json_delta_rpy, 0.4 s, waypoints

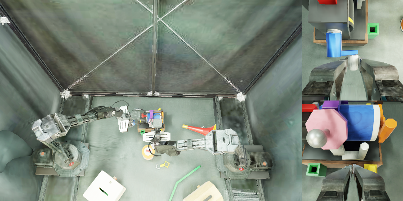R 162 -13 69, 66 6 -75, 6 -100 -3, 0. L 200 130 75, 2 -41 -91, -100 -5 0, 14. Camera -229 12 1245, 45 0 -89, 2 -100 1

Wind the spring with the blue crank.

{"right": {"position": {"x": -1.7, "y": -4.5, "z": -11.8}, "rotation": {"roll": -1.4, "pitch": 1.0, "yaw": -0.5}}, "left": {"position": {"x": 2.5, "y": -1.0, "z": 1.8}, "rotation": {"roll": -0.4, "pitch": -0.2, "yaw": 0.3}, "grip": 0.23}}
